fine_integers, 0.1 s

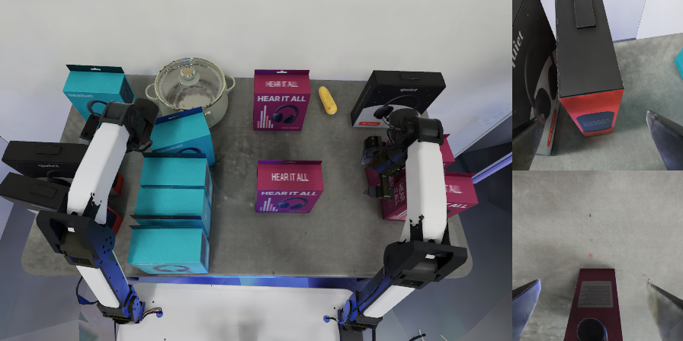R 345 -315 213, 5 13 -99, -100 4 -5, 87. L 370 386 238, 7 73 -67, 99 -11 -2, 87. Camera -9 -2 945, 44 -2 -90, 3 -100 4
34539,-31521,21273,-20910,21639,907,8731,37032,38612,23772,-18357,-16380,-7932,8673

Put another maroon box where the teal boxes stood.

33797,-37789,19854,-21671,22218,33,8780,37037,38608,23773,-18368,-16372,-7929,8751
